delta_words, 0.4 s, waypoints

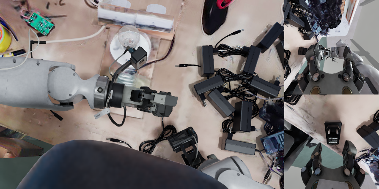R 154 949 -47, -2 100 4, 90 0 44, 71. L 68 790 113, 99 1 -15, 1 -100 0, 72. Camera 1007, 0 99 17, 100 0 0

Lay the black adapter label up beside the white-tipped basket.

R right 4 up 68 away 13 tipaway 1 open 1 L tipaway 0 close 1
